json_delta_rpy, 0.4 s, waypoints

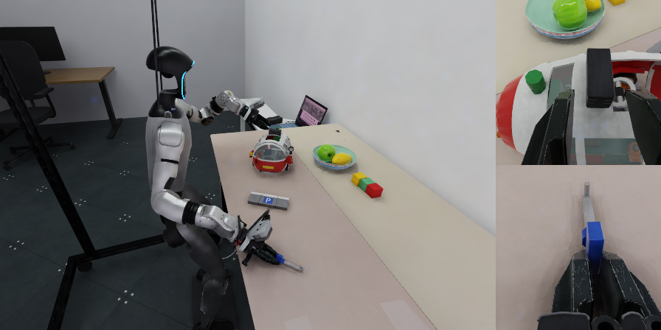R 247 -436 10, 73 -52 -44, -58 -82 0, 7. L 379 105 166, 77 -41 -49, -47 -88 1, 37. Camera 69 -845 587, 20 83 -53, 97 -23 0

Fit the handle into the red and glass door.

{"right": {"position": {"x": 1.9, "y": 1.1, "z": 0.8}, "rotation": {"roll": 0.2, "pitch": 0.1, "yaw": 0.9}, "grip": 0.00}, "left": {"position": {"x": 0.4, "y": -0.1, "z": -0.6}, "rotation": {"roll": 0.2, "pitch": -0.1, "yaw": 0.0}, "grip": 0.44}}
